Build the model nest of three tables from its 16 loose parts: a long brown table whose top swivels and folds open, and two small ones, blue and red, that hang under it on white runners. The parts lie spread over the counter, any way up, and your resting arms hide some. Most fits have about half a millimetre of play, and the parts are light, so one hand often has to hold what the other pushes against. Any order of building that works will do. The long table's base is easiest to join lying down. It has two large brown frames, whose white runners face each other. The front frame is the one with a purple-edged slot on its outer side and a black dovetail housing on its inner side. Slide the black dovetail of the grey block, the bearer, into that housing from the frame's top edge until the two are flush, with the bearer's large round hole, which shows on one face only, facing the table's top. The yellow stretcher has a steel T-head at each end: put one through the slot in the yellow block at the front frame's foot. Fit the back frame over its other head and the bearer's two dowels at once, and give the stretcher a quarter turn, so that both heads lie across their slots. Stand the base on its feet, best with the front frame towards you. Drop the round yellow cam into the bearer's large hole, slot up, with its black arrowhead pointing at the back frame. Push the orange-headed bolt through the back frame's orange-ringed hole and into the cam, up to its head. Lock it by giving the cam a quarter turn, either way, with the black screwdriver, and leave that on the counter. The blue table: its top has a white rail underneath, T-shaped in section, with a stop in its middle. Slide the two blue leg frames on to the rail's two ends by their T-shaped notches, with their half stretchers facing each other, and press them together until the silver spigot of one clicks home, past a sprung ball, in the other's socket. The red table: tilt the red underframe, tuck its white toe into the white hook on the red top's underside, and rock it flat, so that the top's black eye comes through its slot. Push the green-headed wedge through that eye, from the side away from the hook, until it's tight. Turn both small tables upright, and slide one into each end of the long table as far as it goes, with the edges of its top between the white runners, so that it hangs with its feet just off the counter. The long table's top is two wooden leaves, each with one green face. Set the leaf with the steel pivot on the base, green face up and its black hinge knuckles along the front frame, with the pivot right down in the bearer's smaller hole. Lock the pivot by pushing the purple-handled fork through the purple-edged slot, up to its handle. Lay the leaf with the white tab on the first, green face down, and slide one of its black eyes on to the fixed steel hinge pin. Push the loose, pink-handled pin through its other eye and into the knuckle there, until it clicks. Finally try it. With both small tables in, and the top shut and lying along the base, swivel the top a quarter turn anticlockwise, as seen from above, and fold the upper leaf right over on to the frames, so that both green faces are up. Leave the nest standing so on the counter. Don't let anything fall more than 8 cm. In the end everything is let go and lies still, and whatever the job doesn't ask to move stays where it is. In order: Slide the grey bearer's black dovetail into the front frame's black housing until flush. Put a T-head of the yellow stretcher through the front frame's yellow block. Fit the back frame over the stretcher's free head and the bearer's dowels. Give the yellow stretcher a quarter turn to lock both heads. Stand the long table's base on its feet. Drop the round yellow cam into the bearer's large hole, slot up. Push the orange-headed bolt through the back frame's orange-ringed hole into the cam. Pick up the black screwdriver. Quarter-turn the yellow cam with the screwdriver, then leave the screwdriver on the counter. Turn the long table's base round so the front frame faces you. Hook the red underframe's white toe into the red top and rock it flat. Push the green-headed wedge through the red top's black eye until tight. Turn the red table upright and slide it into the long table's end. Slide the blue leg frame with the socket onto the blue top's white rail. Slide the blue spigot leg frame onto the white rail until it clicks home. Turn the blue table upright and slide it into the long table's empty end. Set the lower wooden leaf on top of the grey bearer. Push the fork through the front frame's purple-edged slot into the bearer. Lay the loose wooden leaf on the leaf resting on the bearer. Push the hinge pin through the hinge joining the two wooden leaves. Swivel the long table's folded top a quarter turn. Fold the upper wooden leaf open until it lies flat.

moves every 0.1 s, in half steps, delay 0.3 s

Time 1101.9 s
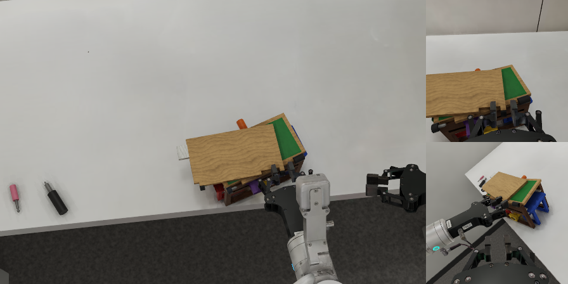C567 R568725322405525516527548584019e639681235 L535736335483532593598500518021e482706227

R480514498e497496508 L486482475492500499516
R460528499e489504513 L459478515486500499516
R452534498 L439468539486496499511
R464520499 L462476527492498499500
R458524499 L466478519490506503500
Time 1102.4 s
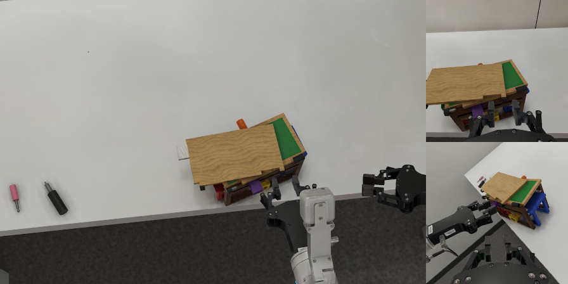C567 R566727322405525517528548583019e638682235 L534733329484536592598501517030e479707224

R446536500 L462482517481516509500e465496505
R446534496 L458474523483512507500e469494508
R446534498 L465480515484514505500
R442538499 L469480512483520507500
R444532497 L469482512487516507500
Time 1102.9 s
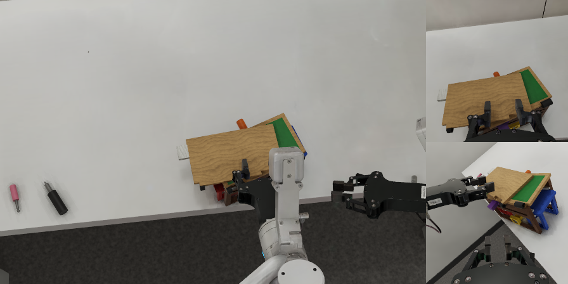C567 R555734323405526517527548583019e633685238 L524728335487548587599507511037e471705227

R470516498 L473482510487520507500
R490504499 L471486508481528509500
L463482509481530510500
L465480509483530509500
L469484510485530509500
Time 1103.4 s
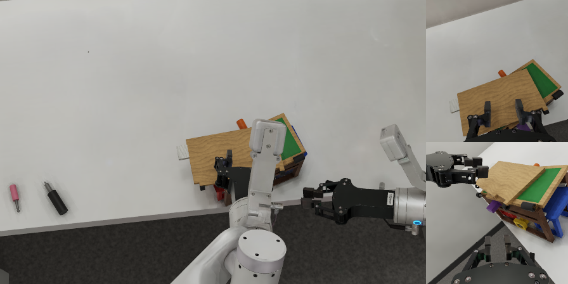C567 R545741322405525516527548583019e627690240 L517725336500562579599513490037e461701232

L469486508487532509500
L469490506487534509500e416412541
L467492505487534509500e416398541
L463490509489534509500
L467492507489534507500
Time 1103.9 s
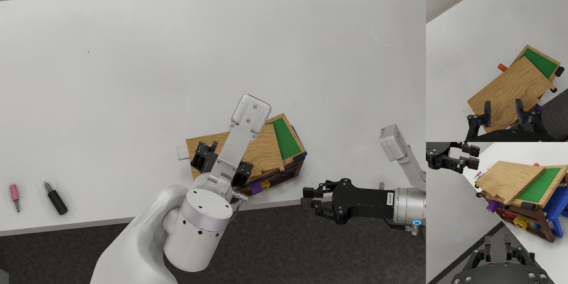C567 R545741322405525516527548583019e627690240 L511722337518574565590515458037e446689239

L467496507490534505500
L467498507492534505500
Re503492506 L465502507492536503500e478420518
Re503492506 L467504507492536501500e491432517
R504500502 L461506511494536502500
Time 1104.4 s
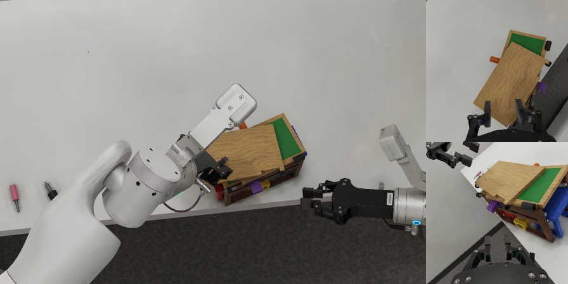C567 R545741322405525516527548583019e627690240 L506722337534581547570512429037e432667247

L465508509494536500500
L465514511494536500500
L465518513494536498500
L467522515496526498500
L473520516498514498500
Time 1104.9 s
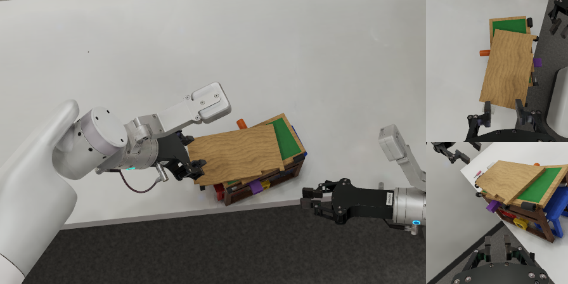C567 R545741322405526516527548584019e627689241 L498723338548583527541506409037e431654251

L481518510498510498500
L488518505498508500500
L490516503498506500500
L492514503498506498500
L492516503498506498500
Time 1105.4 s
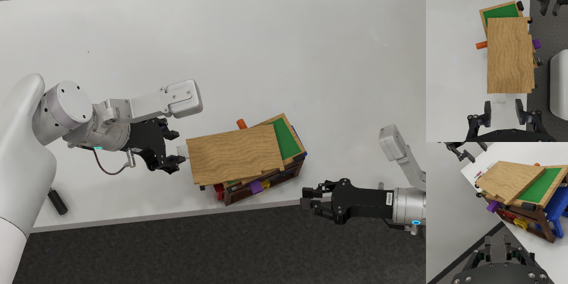C567 R545741322405525516527548584019e628689241 L491727341554583516524503403037e438653257

L492516503498506500500
L492514503498506500500
L496510502
L500508498
L502504496
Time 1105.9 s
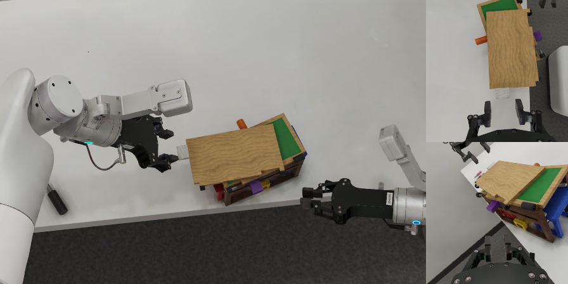C567 R545741322405525516527548584019e628689241 L489729343556582512518502402037e443655259

L502504496
L500504498
L500504498
L500504498
hold
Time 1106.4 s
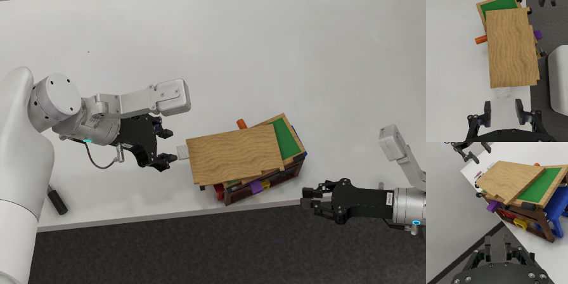C567 R545741322405525516527548584019e628689241 L488730343557582512518502402037e445655260

hold
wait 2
L508512499
L514522501
L516522501
L512516501
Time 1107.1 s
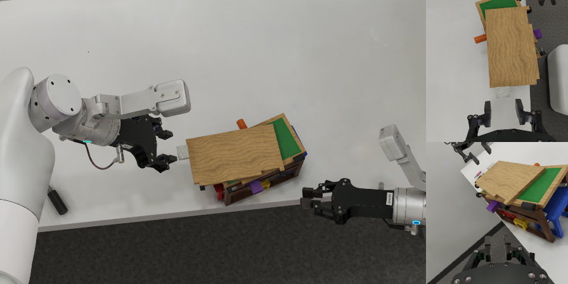C567 R545741322405525516527548584019e628689241 L488730343556582511517502402037e445656260

L508512501
L508512503498500500500
L508512503e521502508
L510512501
L504510504
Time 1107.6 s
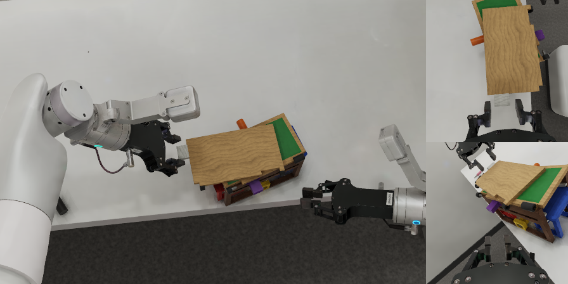C567 R545741322405525516527548584019e628689241 L491735343556582511517501401037e448658261

L506506504
L504504500500500500463
L500500502500500500463
L500498502500500500476
L502498502500500500478
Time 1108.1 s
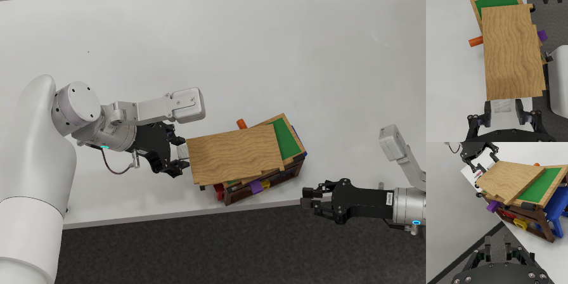C567 R545741322405525516527548584019e628689241 L493737343556582510517500401031e452659262

L502498502500500500477
L500498500500500500477
L500498500
hold
hold
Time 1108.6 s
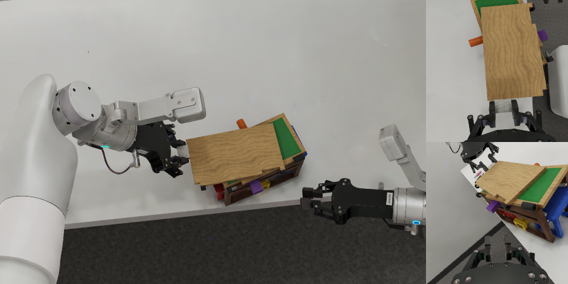C567 R545741322405525516527548584019e628689241 L493737343556582510517500401024e452659262

hold
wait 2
L500488500
L500478500
L514476499502490500490
L528482496502482500490
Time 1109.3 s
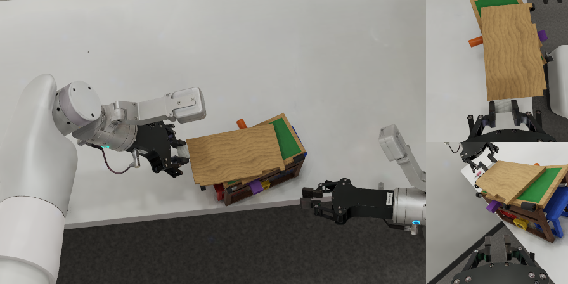C567 R545741322405525516527548584019e628689241 L493737343556582510517500401024e451659262

L535488489500484498490
L535494493500486498490
L529498492500488500490
L523500492500490500490
L514500495500494498490
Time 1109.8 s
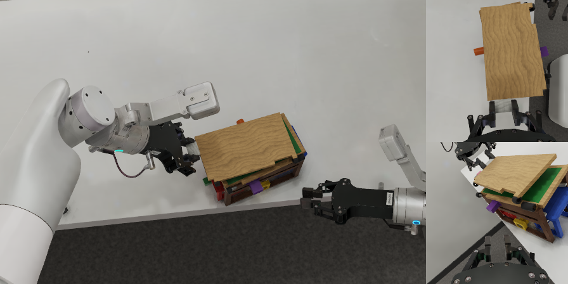C567 R545741322405525516527548584019e628689241 L498733342554582517528501404024e443656259

L512502497500494498490
L512504497500492500490
L514502495500494498490
L514502495500494498490
L512504497500494500490
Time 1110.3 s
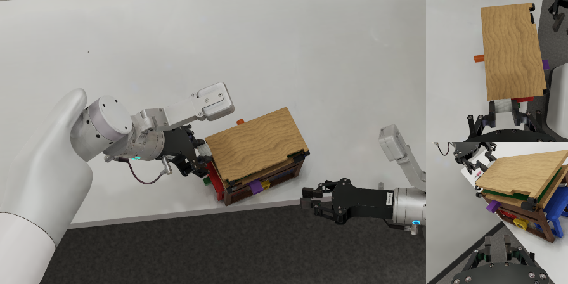C567 R545741322405525516527548584019e628689241 L503733342552583521536501407024e441656258

L508502497
L504500498
hold
hold
L500506500
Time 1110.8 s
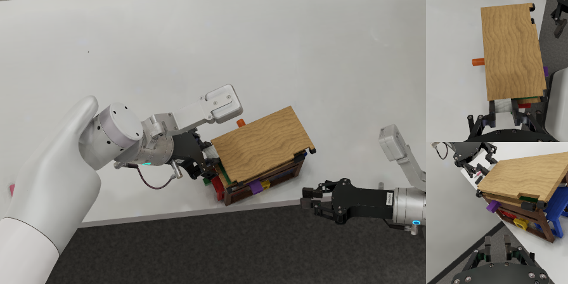C567 R545741322405525516527548584019e628689241 L505734341551583523540501408024e440657257

L500512500498500498490
L500510502
L504506498
L504506498
L504506498
L504506498
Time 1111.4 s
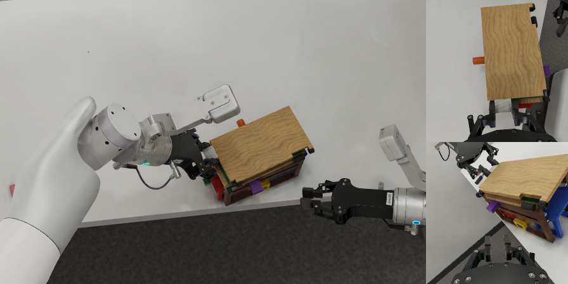C567 R545741322405525516527548584019e628689241 L505735341552582523540500408024e441658257

L502504498
L502504498
L502504498
L502504498
L502504500
L500504500
L500504500
hold
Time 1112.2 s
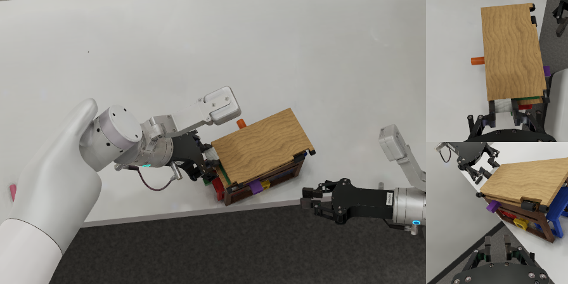C567 R545741322405525516527548584019e628689241 L505736341552582523540500408024e441659257

L500504500
L500504500
hold
hold
hold
hold
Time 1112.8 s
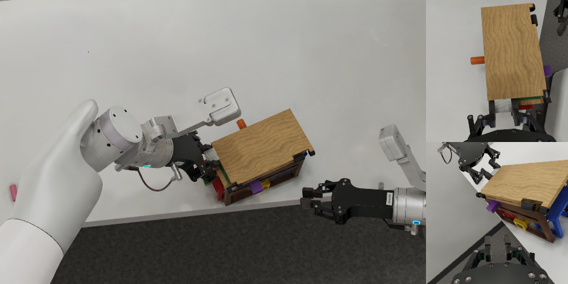C567 R545741322405525516527548584019e628689241 L505737341552582523540500408024e441659257

hold
L500502498
hold
L498500498
hold
L496500500
L496500498
L496500498
L496500500
L496500500
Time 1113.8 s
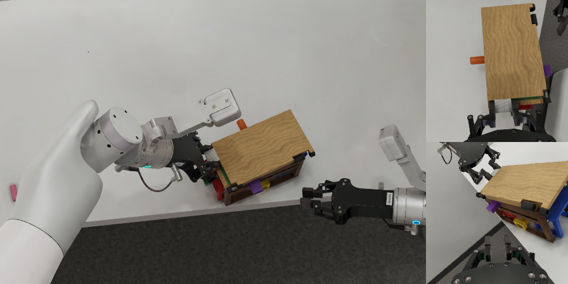C567 R545741322405525516527548584019e628689241 L505737341552582523540500408024e441659257

L496500500
L496500500
L496500498
L496500498
L496500498
L494500496
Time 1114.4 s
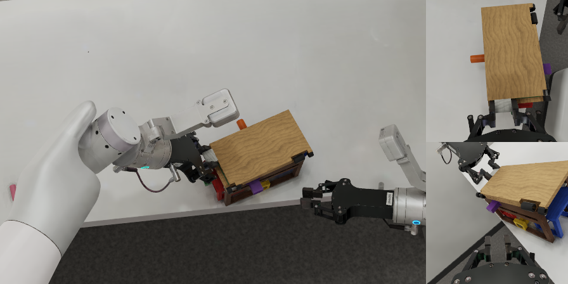C567 R545741322405525516527548584019e628689241 L505737341552582523540500408024e441659257

L492500495
L492500497
L494500498
L494500496
L496500498
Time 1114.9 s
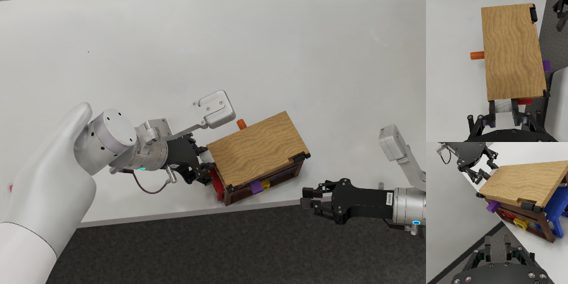C567 R545741322405525516527548584019e628689241 L503737340552582523540500408024e440659256

hold
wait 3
L500500500500498500514
L500500500500498500514
L500500500500500498512
hold
